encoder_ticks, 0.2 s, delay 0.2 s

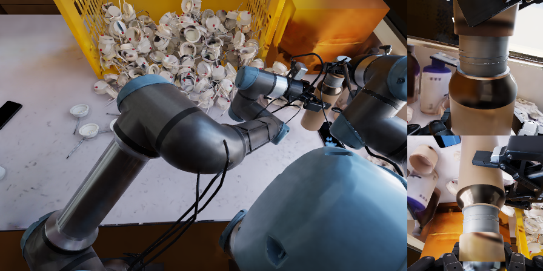R joints 46 -95 125 -169 -67 -25, 562 -456 320, 77 -21 -60, 19 98 -9, 57. L joints 41 -34 72 -196 -134 183, 534 -461 201, -9 -96 -27, -98 4 20, 77. Camera 77 -6 759, 50 -4 -87, -4 -100 3
2568,968,3470,122,1283,1767,57,2511,1656,2865,-182,526,4134,77

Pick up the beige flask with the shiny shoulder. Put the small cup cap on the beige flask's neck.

2566,972,3478,110,1284,1765,17,2511,1656,2864,-181,526,4134,36
